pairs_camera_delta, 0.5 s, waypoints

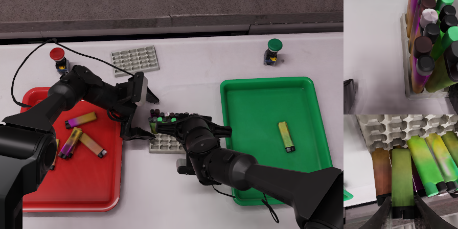R 38 12 861, -12 -30 95, -98 -8 -15, 22. L -50 8 939, 71 37 60, -7 88 -46, 100. Camera 871, 0 -43 -90

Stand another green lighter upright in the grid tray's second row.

R: position x=+2 y=+4 z=+3 rotation rx=-0.5 ry=+0.0 rz=-0.4 grip=-11 | L: position x=-1 y=+3 z=+2 rotation rx=-0.2 ry=-0.4 rz=+1.4 grip=+1
